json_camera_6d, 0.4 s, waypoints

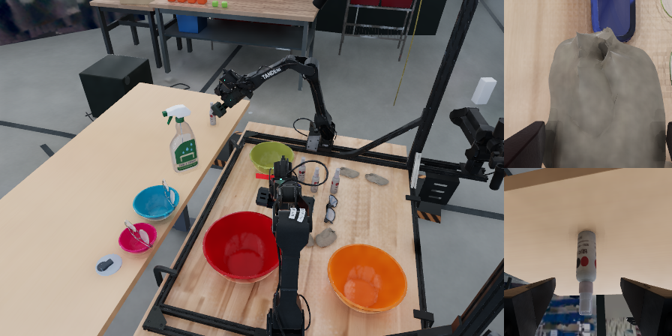R -152 -268 1652, -61 33 72, -49 56 -67, 72. L 119 131 1241, 15 27 95, 96 19 -21, 54. Camera 981, 0 -77 -64
{"right": {"position": [-0.152, -0.268, 1.652], "rotation": [0.621, 0.762, 0.183, -0.490, 0.560, -0.668], "gripper": 0.072}, "left": {"position": [0.119, 0.131, 1.241], "rotation": [0.235, -0.943, 0.234, 0.960, 0.188, -0.206], "gripper": 0.054}}

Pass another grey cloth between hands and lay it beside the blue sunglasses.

{"right": {"position": [-0.151, -0.269, 1.653], "rotation": [0.617, 0.767, 0.178, -0.496, 0.555, -0.668], "gripper": 0.074}, "left": {"position": [0.119, 0.149, 1.256], "rotation": [0.239, -0.942, 0.234, 0.959, 0.192, -0.206], "gripper": 0.047}}
